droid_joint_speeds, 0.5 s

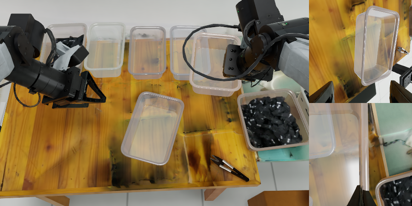R joints 14 96 77 -48 5 22, 385 -185 139, 39 1 -92, -15 -99 -7, 2. L joints 0 95 74 -67 38 6, 300 159 146, 3 -62 -78, -14 -78 62, 59. Camera 0 4 707, 46 2 -89, 1 -100 -2

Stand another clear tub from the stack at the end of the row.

[-0.27, 0.23, 0.33, -0.08, -0.15, -0.34, 1.00, 0.00, 0.00, 0.00, 0.00, -0.01, 0.00, 0.39]
